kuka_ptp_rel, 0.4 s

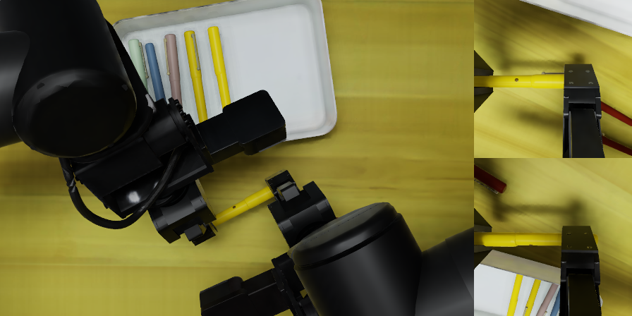R joints -84 -24 122 -135 -57 71 -29, 276 -41 73, 41 23 -88, 78 42 47, 13. L joints -78 31 -104 -101 107 69 7, 231 54 79, -42 -20 -88, -78 -42 47, 12. Camera 300 2 698, 2 2 -100, 0 -100 -2

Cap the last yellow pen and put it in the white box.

R: PTP_REL {A1 -0.59, A2 1.38, A3 0.33, A4 0.64, A5 -2.74, A6 -0.55, A7 -2.07}
R: GRIP(0.0)
L: PTP_REL {A1 0.01, A2 -0.64, A3 0.15, A4 0.73, A5 0.01, A6 0.19, A7 -0.17}
L: GRIP(0.0)
